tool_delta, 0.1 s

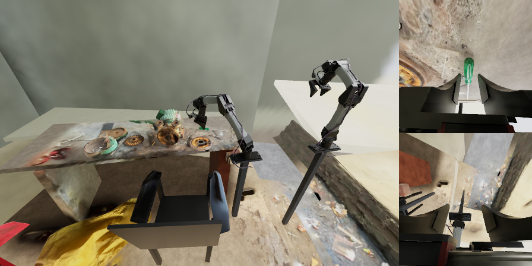R 915 456 1237, -11 88 47, 98 1 21, 87. L 34 740 1222, -14 99 3, 19 0 98, 45. Camera 769, 0 55 84, 100 0 0

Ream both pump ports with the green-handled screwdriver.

L495504509497498500501
